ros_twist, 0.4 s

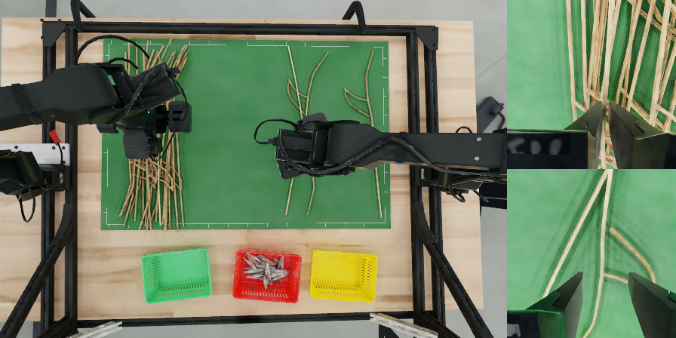R 41 -162 48, 0 -3 -100, 25 -97 3, 31. L 122 200 78, 1 -6 -100, 1 100 -6, 4. Camera 0 0 703, 2 -3 -100, -1 -100 3

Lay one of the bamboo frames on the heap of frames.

right_twist: {linear: {x: 0.004, y: 0.000, z: -0.004}, angular: {x: 0.00, y: 0.00, z: -0.05}}
right_gripper: {position: 0.032}
left_twist: {linear: {x: 0.000, y: 0.000, z: 0.000}, angular: {x: 0.00, y: 0.00, z: 0.00}}
left_gripper: {position: 0.000}
